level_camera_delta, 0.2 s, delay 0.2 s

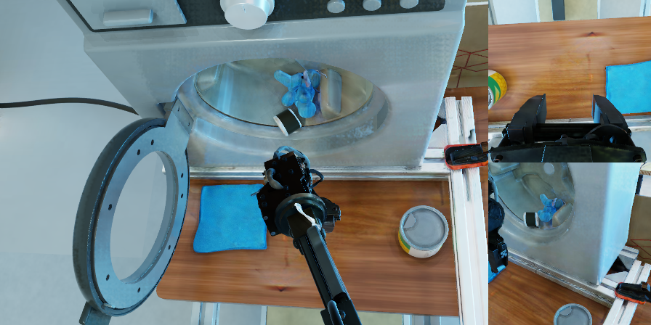R -68 690 196, 0 100 -3, -99 0 13, 50. Camera 826, -19 91 38, 98 21 0

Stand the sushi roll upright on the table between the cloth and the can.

R495497526513519497500
